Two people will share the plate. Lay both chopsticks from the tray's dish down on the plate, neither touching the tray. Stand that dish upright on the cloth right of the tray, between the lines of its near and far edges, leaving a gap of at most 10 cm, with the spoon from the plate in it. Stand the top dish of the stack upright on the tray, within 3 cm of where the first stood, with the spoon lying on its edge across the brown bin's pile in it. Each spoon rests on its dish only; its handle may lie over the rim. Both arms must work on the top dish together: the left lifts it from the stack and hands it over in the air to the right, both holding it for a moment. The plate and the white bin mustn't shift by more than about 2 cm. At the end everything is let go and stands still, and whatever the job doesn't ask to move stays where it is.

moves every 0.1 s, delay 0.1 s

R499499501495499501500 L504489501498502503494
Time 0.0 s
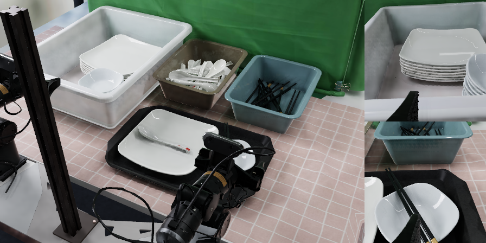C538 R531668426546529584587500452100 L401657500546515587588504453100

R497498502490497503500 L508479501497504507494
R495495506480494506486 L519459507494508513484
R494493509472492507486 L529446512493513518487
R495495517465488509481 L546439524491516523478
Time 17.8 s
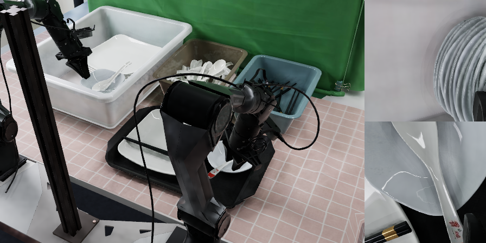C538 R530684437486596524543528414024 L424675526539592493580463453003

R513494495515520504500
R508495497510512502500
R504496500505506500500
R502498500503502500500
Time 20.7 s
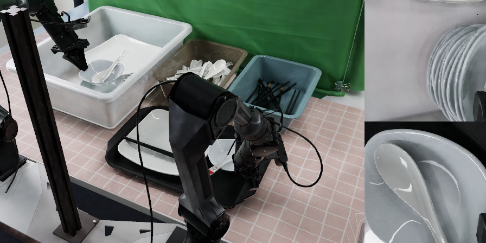C538 R534694441490588546519547414003 L423668526541591501582463457003

R500491500 L501492497
R500479499 L501494498
R508471494 L501497499
R515468489500500500498 L501498500
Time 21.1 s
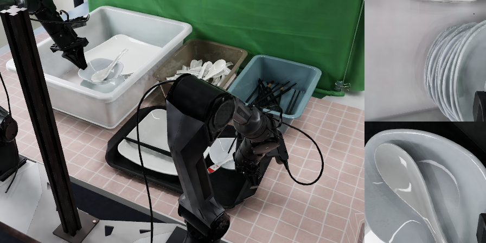C538 R535692441491589544518545413003 L423666525542591502582463457003

R532477478500503500498 L501498501
R545487469500505500498 L501498501
R554493464501505499498 L501498501
R555497463501504499498
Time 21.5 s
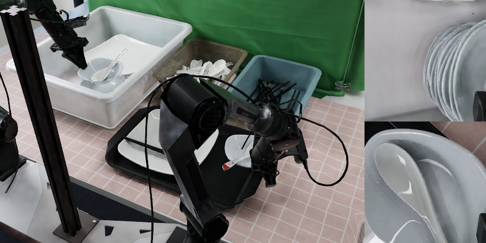C538 R546686434493589545512546412003 L423666525542591502582463456003

R555498462500504499498
R555498462500504499498
R550497465500503500498
R545497468500503500498
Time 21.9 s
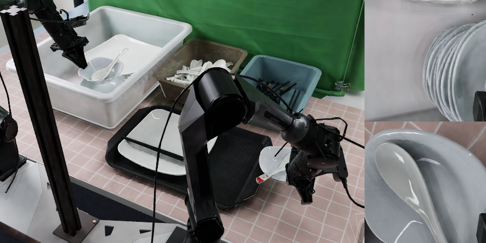C538 R565686422497589546505546411003 L423666526542591502582463456003

R531497477
R519498485
R507498493
R502497497
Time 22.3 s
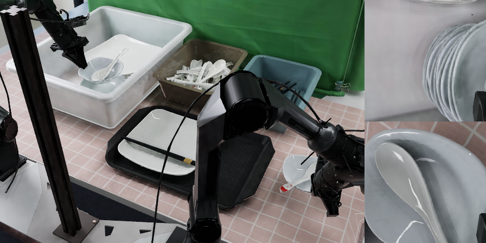C538 R576686415499589546502546411003 L423666526542591502582463456003

R500497498
R500497499
R500497499
R500496499
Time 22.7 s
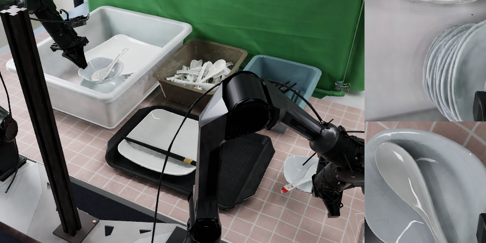C538 R576686415498589546502546411003 L423666526542591502582463456003

R500497499
R500498499
hold
hold
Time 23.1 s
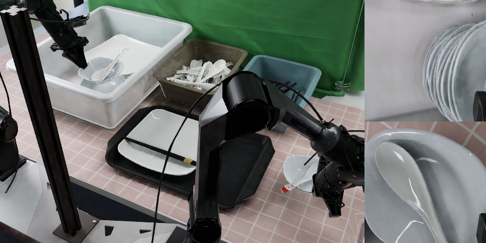C538 R576686414497589546503546411003 L423666526542591502582463456003

hold
R500512498499500498498 L501487499504500498498
R500524496498500495498 L502473499508499495498
R500527496498501496498 L514463492511501493498
R501523498499502497498 L526459487512503493498
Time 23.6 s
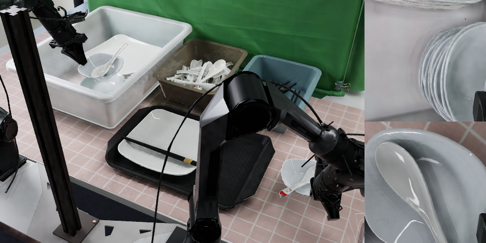C538 R575689414498589545506545411003 L424661525545589507581463455003

R502515500 L544472478507508496498
R501511501 L558486472502511498498
R501508501 L563497471500513500498
R501506501 L564503473499513502498
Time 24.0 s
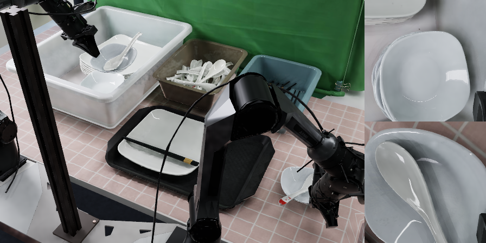C538 R576694413500590544507544410003 L439651516550586507574461444003

R500504501501502500520 L565505474500513502498
R500502501501502500520 L566506473500512502498
R500502500500502500514 L565510472500513502498
R499503500 L564514471500513503498
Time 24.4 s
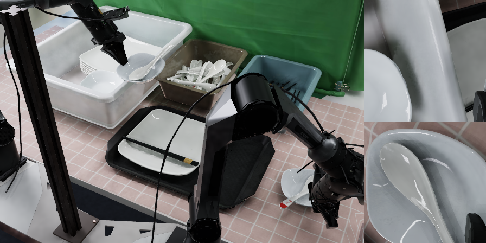C538 R576694413501590544507544411021 L460652506549587496564461434003

R499490494 L561522470500514503498
R499478488 L559528468499514503498
R492460484500500501500 L555535467499514503498
R486448482 L553539468500514503498
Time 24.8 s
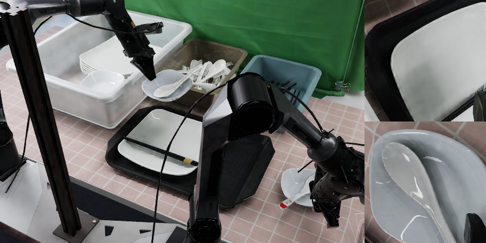C538 R576690411501589545506545411022 L480659494544589485554461425003

R464455503500495502500 L553540467500514503498
R445466523499492502500 L553541466500514502498
R432478539499490503500 L547537469500513502498
R426484546499489504500 L541533472499512502498
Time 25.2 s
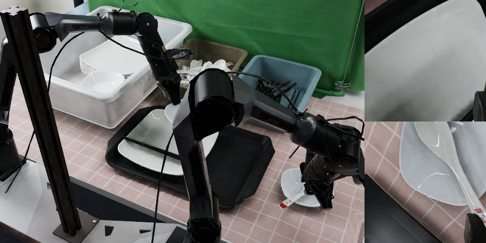C538 R565676413499589545511545411022 L497672483537590477544461419003

R426487546499489504500 L528523480500509501498
R427487546499490503500 L517515486500507501498
R430487544499491503500 L508507492500504500498
R433488543499492502500 L504503496
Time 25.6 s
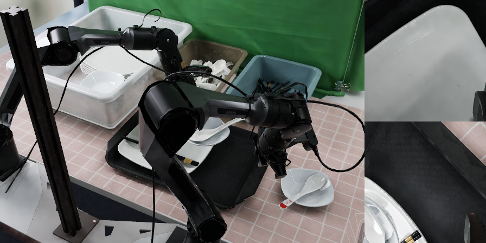C538 R541670430489589544523545414022 L506679477533590473538461416003

R446491535499494501505 L502502497
R459492528500497500505 L501502498
R477494518 L501503498
R489494512501500498500 L501503498
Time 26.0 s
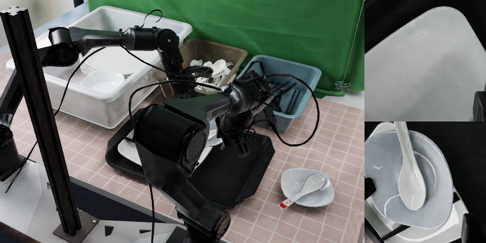C538 R521668440482590540529544415026 L506680477533590473537461416003

R497496507 L501503498
R501497505 L501502498
R502498503 L501502499
R502498503
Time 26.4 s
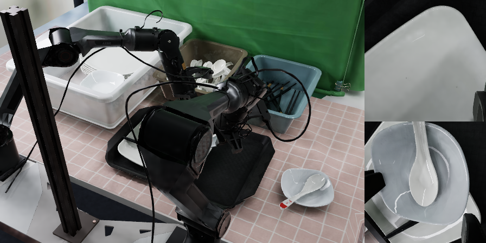C538 R519667442482590540530544415026 L506680476533590472536461415003

R502498503
R502498503
R502498502
R501499501
